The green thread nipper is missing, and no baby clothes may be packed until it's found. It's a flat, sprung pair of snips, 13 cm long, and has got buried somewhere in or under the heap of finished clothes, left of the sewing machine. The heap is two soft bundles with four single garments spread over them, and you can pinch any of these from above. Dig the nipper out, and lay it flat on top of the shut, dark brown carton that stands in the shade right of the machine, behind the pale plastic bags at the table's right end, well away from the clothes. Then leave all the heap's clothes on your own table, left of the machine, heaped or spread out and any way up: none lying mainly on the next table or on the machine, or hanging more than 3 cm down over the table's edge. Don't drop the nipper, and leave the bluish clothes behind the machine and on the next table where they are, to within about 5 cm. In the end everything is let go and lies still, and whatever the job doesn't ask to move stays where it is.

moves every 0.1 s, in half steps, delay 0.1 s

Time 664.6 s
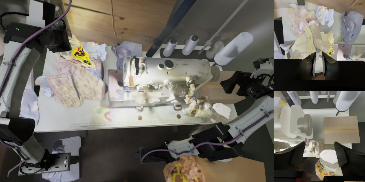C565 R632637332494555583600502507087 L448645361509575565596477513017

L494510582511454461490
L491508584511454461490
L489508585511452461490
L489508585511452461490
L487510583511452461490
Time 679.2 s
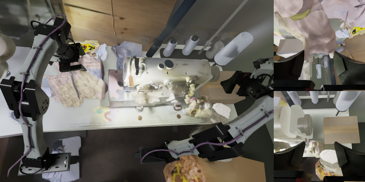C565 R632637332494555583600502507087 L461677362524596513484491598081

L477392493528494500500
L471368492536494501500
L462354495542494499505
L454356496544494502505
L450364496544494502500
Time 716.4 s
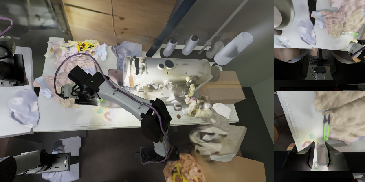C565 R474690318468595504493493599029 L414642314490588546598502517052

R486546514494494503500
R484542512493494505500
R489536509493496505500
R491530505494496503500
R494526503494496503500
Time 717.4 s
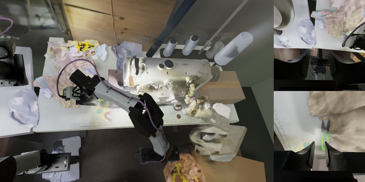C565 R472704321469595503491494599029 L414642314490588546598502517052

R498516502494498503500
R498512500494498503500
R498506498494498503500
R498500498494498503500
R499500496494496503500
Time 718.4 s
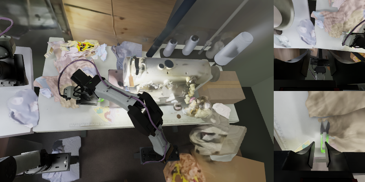C565 R472706322467594501491496599029 L414642314490588546598502517052

hold
hold
hold
R500506498
R500512498
R498512498
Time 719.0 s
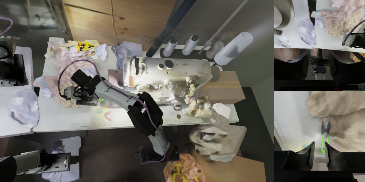C565 R472707321467594500490497599029 L414642314490588546598502517052

R496514499
R496514499
R496516499
R496518499
R500500500
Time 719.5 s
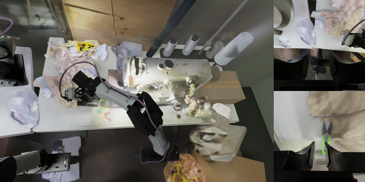C565 R473709321467594500490497599029 L414642314490588546598502517052

R500500500
hold
hold
R502502488
R503506478
R507504463
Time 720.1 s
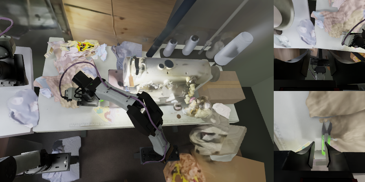C565 R473710321467594500490496599029 L414642314490588546598502517052

R506494456
R507494444
R508492437
R508476451
R508458467
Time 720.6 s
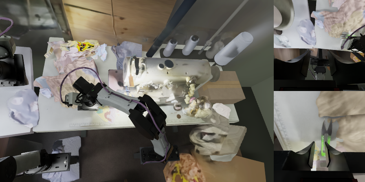C565 R473711315465594501489495599029 L414642314490588546598502517052

R507448489498504502514
R508440503499504510514
R502440512500504512508
R498442518502504512500
R497452520503502508500
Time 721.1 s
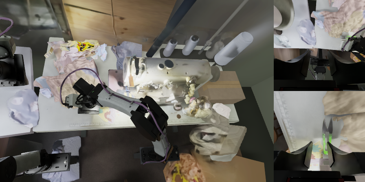C565 R474709313465594499489497599043 L414642314490588546598502517052

R495456520503500508500
R493456519503500506500
R490456517503500506500
R488460513503500506500
R491466505503498506500
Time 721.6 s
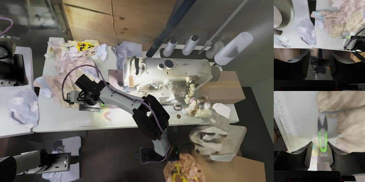C565 R475707316464593499491497600043 L414642314490588546598502517052

R494468503
R494470503
R496470503
R493470505
R493470505
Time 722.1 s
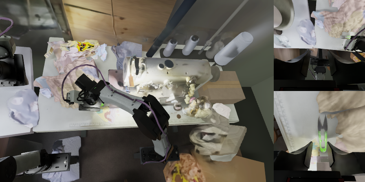C565 R475707316464593498490498599043 L414642314490588546598502517052

R493472505
R496480503
R498490502
hold
hold
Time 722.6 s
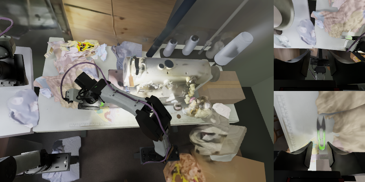C565 R474703317461592500490496599043 L414642314490588546598502517052

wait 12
R502508502
R501514504500496498500
R501518504
R501522504500494498500
R501528504500492498500
R501532504500492498500
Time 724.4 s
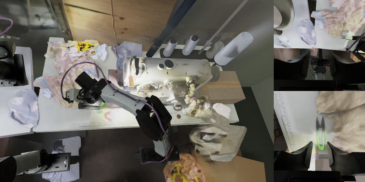C565 R474703317461592500488495599043 L414642314490588546598502517052

R501538504500494498500
R499544504498494498500
R500546502
R500552500
R500554498
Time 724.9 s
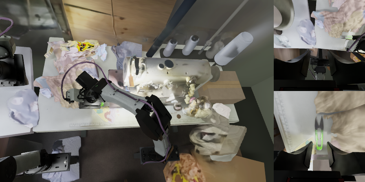C565 R474703319461592500485494599043 L414642314490588546598502517052

R502554496
R502554496
R501554496
R500552498
R500554498
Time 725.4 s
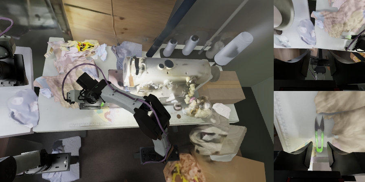C565 R474707319461592500485494599043 L414642314490588546598502517052

R501556496
R502554496
R502554496
R502554496
R502552496
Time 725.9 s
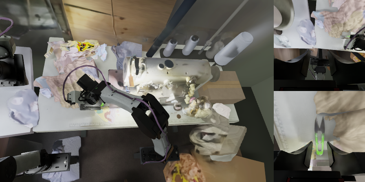C565 R474710319461592500485494599043 L414642314490588546598502517052

R502552496
R500500500500500500500
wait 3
R500508500
R500512500
R500512500500500500460
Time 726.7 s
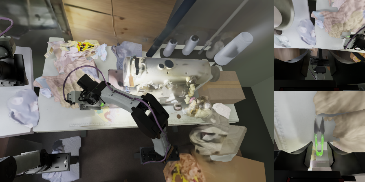C565 R474710319460592500485494599043 L414642314490588546598502517052

R500512500500500500460
R500512500500500500475
R500512500500500500484
R500512500500500500484
R500512500500500500484
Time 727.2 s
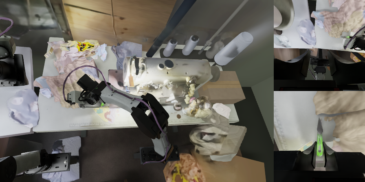C565 R474710319460592500485494599017 L414642314490588546598502517052

R505488495
R507462491
R512434485
R515406478
R512374469
R507356463
R506352454
R511356443
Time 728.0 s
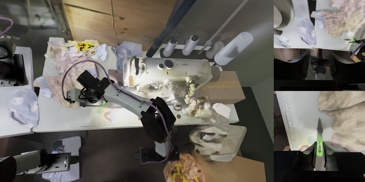C565 R476696316460591500484493599017 L414642314490588546598502517052

R514398453
R518438470497504494490
R520470482499506494490
R516480488499506494490
R509478491501506496490
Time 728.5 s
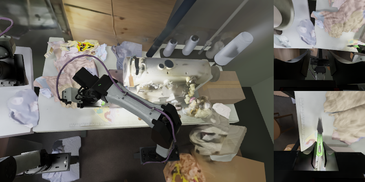C565 R476683311459591498483494598017 L414642314490588546598502517052

R507478493
R502478496
R500480500
R500484502
R500488502
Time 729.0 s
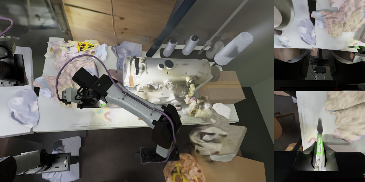C565 R477682309461592499485495599017 L414642314490588546598502517052

R500494502
hold
hold
hold
R512460483501508508490
R529420465500516516490
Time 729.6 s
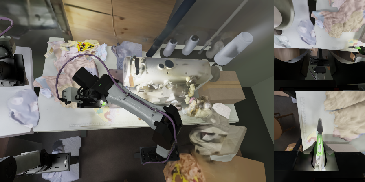C565 R478680310461592500486494599017 L414642314490588546598502517052

R543384449499524520490
R554378440495528522490
R563400446492532517490
R569420452490536513490
R577436465491540511490
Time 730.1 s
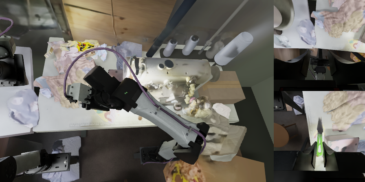C565 R485654301445583509501490599017 L414642314490588546598502517052

R584444472492542513490
R587462485495542511490
R589478495493540509490
R578494508493538505490
R575500516495538505490
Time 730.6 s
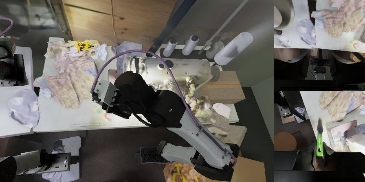C565 R502638294438575522525492596017 L414642314490588546598502517052

R573500513495536505490
R573498515497536508490
R575492516497536510490
R577494516497536510490
R571496515497532508490
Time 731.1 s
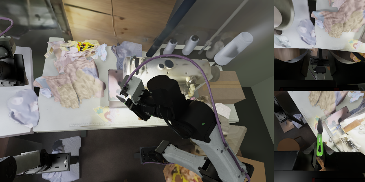C565 R519633295439569538547494588017 L414642314490588546598502517052

R569498513495532507490
R569500511495530507490
R559500510493526507490
R560500508495524509490
R561496510497524510490
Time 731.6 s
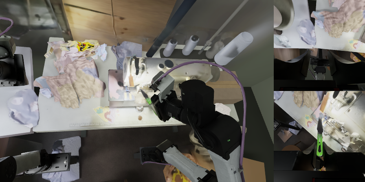C565 R537629297448565555570496571017 L414642314490588546598502517052

R553494511499518508490
R553492509501516508490
R555490511503514506490
R549490512505512507490
R549494514505510505490
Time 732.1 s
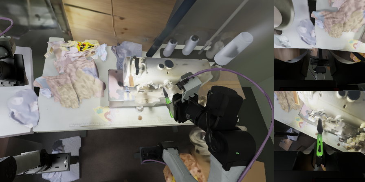C565 R554627298463563568588498548017 L414642314490588546598502517052

R552496517505510505490
R550496520505510505490
R551498525505510505490
R559500530503510506490
R557498529503512506490
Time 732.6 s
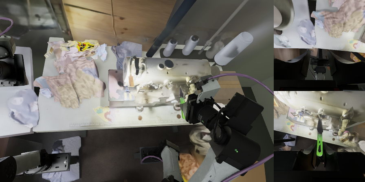C565 R567627298479562576596497529017 L414642314490588546598502517052

R564498532505514507490
R569498531507516505490
R567496529507516505490
R572498533508518503490
R582496539510520503490
